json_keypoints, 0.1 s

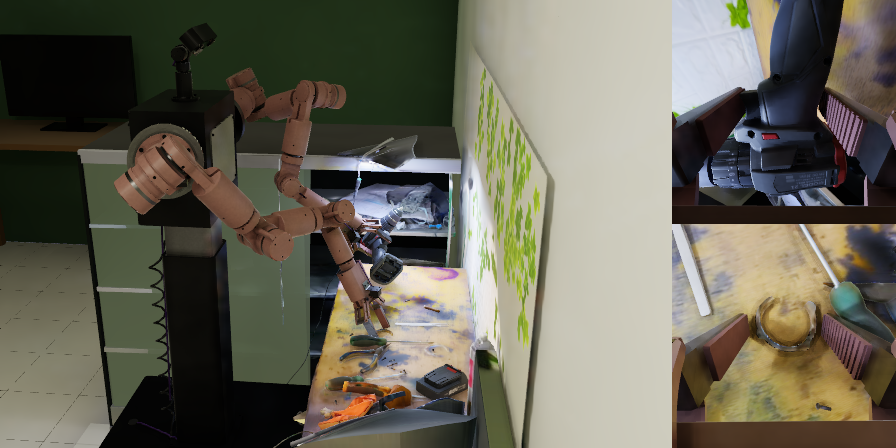R 445 -61 11, 46 -15 -88, -32 -95 -1, 65. L 429 229 130, 74 29 -61, -66 11 -74, 63. Camera 508 -1776 931, -10 93 -34, 99 10 0
{"right": {"points": [390.2, -43.4, 116.5, 458.8, -21.1, 11.7, 431.4, -101.1, 10.9]}, "left": {"points": [340.3, 194.3, 203.6, 401.2, 233.3, 99.4, 455.8, 224.2, 160.6]}}

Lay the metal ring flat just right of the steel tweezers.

{"right": {"points": [390.3, -43.4, 116.5, 458.8, -21.6, 11.6, 431.7, -100.7, 10.9]}, "left": {"points": [340.1, 194.2, 203.6, 408.3, 231.9, 107.4, 448.2, 225.4, 152.1]}}
